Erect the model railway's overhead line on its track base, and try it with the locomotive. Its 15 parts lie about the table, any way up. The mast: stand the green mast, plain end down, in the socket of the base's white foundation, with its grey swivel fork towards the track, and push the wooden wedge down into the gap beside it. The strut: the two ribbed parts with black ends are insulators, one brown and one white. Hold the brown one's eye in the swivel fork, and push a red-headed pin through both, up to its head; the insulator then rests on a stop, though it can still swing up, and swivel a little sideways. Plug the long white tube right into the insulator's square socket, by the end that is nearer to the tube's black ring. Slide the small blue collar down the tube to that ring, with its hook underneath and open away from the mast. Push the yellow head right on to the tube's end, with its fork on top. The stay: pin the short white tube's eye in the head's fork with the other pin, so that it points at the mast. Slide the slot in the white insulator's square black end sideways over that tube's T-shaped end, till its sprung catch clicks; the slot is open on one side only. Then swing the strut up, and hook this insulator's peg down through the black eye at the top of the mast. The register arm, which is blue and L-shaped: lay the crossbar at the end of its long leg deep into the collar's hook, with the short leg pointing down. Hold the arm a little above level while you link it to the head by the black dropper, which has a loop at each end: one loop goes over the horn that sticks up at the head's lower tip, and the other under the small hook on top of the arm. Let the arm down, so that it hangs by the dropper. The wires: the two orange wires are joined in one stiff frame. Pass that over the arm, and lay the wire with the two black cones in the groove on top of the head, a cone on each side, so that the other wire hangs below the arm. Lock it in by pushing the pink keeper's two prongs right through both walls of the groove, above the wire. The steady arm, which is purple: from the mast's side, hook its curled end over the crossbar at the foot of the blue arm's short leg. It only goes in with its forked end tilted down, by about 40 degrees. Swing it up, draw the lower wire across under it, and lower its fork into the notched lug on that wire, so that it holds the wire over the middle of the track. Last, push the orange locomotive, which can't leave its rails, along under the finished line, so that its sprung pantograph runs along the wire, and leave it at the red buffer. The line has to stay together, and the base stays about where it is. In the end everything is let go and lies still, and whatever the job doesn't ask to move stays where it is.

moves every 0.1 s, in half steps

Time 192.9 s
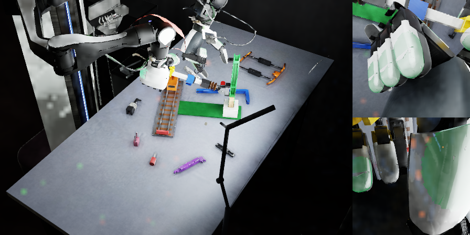C545 R494716529562558553546418534045 L532721536562577486422560485067

R510502495501492492490
R510500497502496500490
R514500497500504504490
R510500499
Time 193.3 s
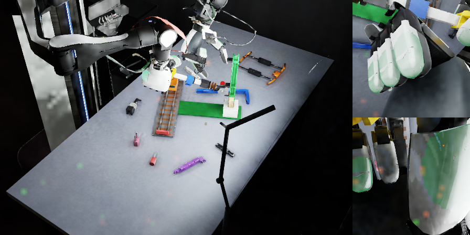C545 R495717528561558555546418535045 L532721536562577486422560485067

R506498499
hold
hold
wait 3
R502500500498500498522
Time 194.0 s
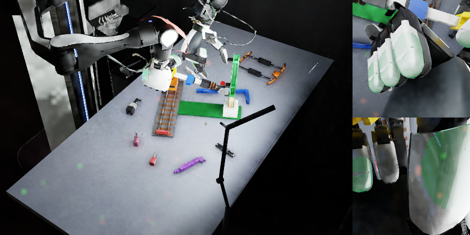C545 R495717528561558555546418534045 L532721536562577486422560485067

R502500500498500498522
R502500500500500500513
R498500502502500502509
R498500502500500500507
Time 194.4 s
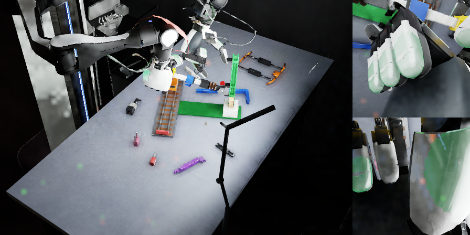C545 R496717527562558554546418535054 L532721536562577486422560485067

R498500502500500500505
R498500500500500500505
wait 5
R501500488 L496508519503494508500
R502498478 L491516531508488515500
